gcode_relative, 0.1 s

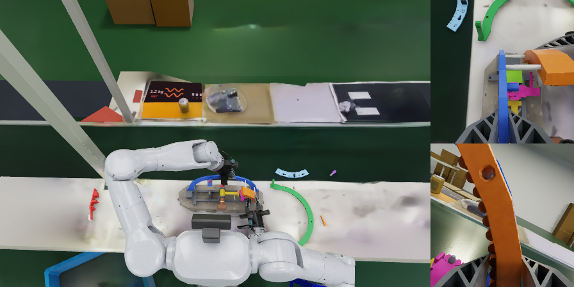R 309 -169 155, 100 5 1, 5 -90 43, 22. L 371 -74 237, 2 -50 -86, -100 -1 -1, 7. Camera -124 -32 1317, 53 4 -85, 3 -100 -2

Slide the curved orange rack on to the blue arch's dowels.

T1 G91 G1 X1.5 Y0.3 Z-0.2 A0.0 B0.0 C0.0 S0.0
T2 G91 G1 X0.0 Y0.0 Z0.0 A0.0 B0.0 C0.0 S0.0
